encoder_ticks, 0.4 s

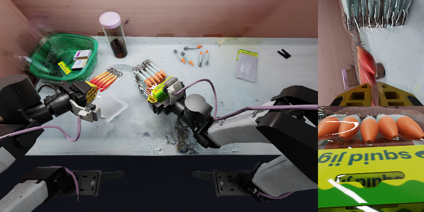R joints 45 106 28 68 5 1, 320 -12 104, 75 63 -19, 64 -77 0, 90. L joints -1 53 24 1 35 106, 290 212 169, 71 -58 -40, -32 23 -92, 4. Camera 51 -5 554, 42 0 -91, 0 -100 0
2557,3258,2367,2817,2103,2061,90,2035,2657,2324,2056,2442,3252,4

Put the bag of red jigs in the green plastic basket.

2558,3304,2363,2895,2108,2058,76,2125,2744,2518,1839,2400,3305,0
